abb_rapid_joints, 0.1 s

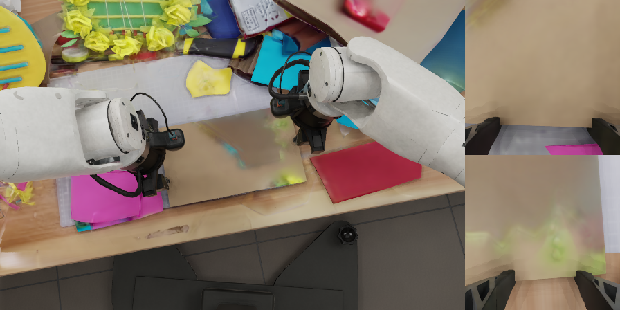R joints -29 -48 9 -90 1 35 65, 404 -121 14, -3 20 -98, 99 12 0, 50. L joints 160 55 -119 -110 -76 27 -9, 337 137 14, 3 -20 -98, -98 -19 1, 70. Camera 142 -3 893, 23 1 -97, 0 -100 -1
T_ROB_R: MoveAbsJ [-29.3,-47.6,8.7,-89.8,1.3,34.9,64.9], vmax, fine, tool0;
T_ROB_R: g_MoveTo 49.9;
T_ROB_L: MoveAbsJ [159.7,54.9,-119.0,-109.8,-75.9,26.6,-8.8], vmax, fine, tool0;
T_ROB_L: g_MoveTo 70.2;

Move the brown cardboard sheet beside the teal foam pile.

T_ROB_R: MoveAbsJ [-29.3,-47.4,8.6,-89.4,1.5,34.0,65.0], vmax, fine, tool0;
T_ROB_R: g_MoveTo 50.0;
T_ROB_L: MoveAbsJ [159.3,54.1,-118.4,-110.4,-75.1,25.8,-8.5], vmax, fine, tool0;
T_ROB_L: g_MoveTo 69.8;
